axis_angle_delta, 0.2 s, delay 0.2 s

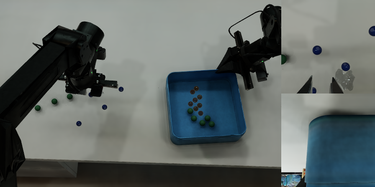R 458 -193 56, -5 66 -75, -100 -7 1, 3. L 384 160 62, 0 -1 -100, -15 -99 1, 22. Camera 26 0 872, 40 3 -91, 2 -100 -2

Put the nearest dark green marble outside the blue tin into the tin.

right position: 0.0 0.0 0.0; gripper: 0.0
left position: 0.7 4.1 -1.2; rotation: 0.50 0.69 -0.52 1.2; gripper: 2.2
